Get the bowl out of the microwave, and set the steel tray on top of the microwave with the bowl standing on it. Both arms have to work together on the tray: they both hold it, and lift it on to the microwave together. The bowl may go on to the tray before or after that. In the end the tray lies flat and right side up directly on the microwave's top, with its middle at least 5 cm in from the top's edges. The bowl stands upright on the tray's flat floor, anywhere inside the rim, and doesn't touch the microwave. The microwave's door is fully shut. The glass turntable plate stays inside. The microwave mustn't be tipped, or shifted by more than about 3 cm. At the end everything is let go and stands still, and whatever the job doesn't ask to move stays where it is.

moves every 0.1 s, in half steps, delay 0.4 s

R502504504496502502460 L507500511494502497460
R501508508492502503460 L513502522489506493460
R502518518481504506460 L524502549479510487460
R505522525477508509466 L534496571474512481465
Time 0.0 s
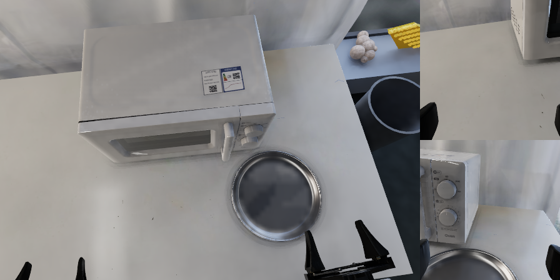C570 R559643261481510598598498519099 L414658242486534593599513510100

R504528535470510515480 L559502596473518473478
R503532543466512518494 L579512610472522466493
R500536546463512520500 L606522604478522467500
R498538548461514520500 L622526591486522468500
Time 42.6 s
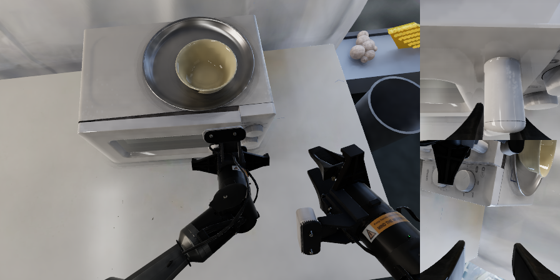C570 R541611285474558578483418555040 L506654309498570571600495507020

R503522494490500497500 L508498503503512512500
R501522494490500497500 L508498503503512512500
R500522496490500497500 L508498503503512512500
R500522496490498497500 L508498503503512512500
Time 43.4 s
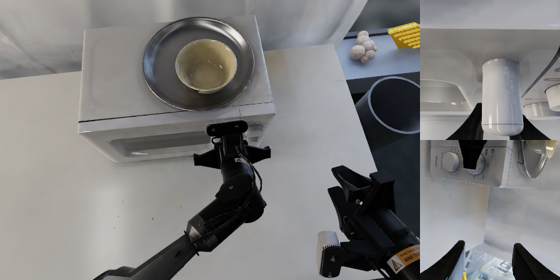C570 R548612278479558579486418556040 L506654311494571570599498511020

L508500503503512512500
L508498503503512512500
L508500503503512512500
L508500503503512512536
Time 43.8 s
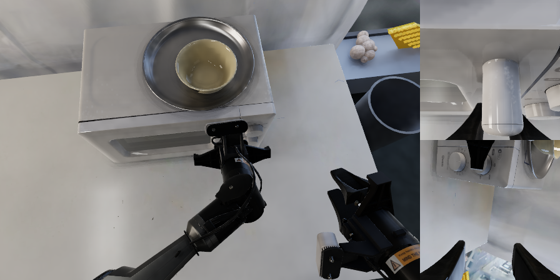C570 R548613278480559578485419557040 L506654311494571570599498511020

L508500503503512512536
L508498499501514512523
L511496491501512510505
L511496489501510508500
L511496489500506504500
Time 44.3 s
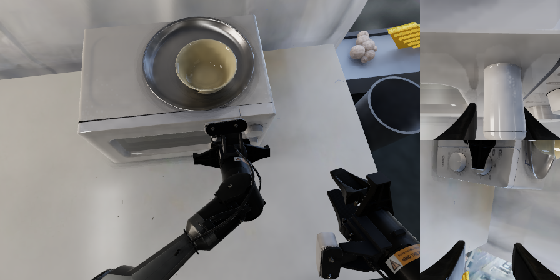C570 R548613277479559578485419557040 L505655313493571570599498512050

L509496477
L506498468
L498498447
L494496433
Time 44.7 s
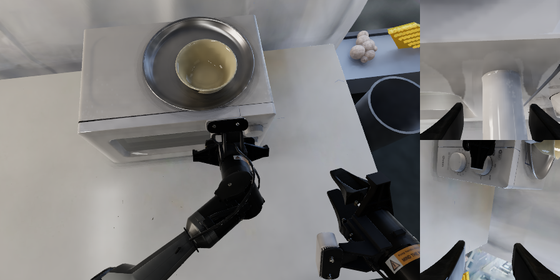C570 R548613277479559578485419557040 L506654312494570571600502507055

L478496419
L465494409
L459496421
L464496435
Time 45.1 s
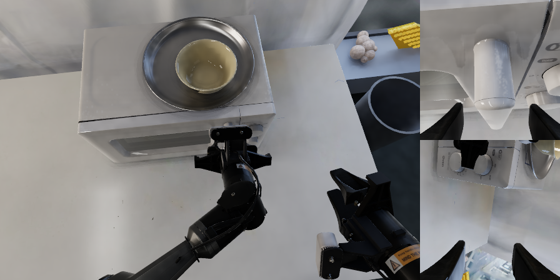C570 R548613277479559578485419557040 L506655307493571570600504506055

L473496454
L480498467
L488498480
L492500487
